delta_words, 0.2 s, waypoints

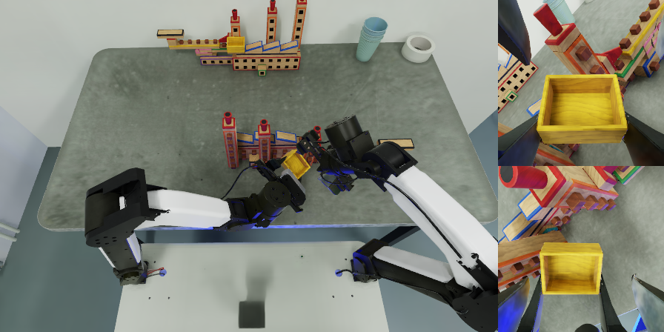R 144 642 353, -33 84 42, 64 53 -56, 83. L 101 685 364, 47 32 82, 61 55 -57, 63. Camera 823, -1 88 48, 100 1 0

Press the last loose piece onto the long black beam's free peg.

R left 1 up 5 away 8 tipaway 2 cw 2 open 1 L right 0 close 42
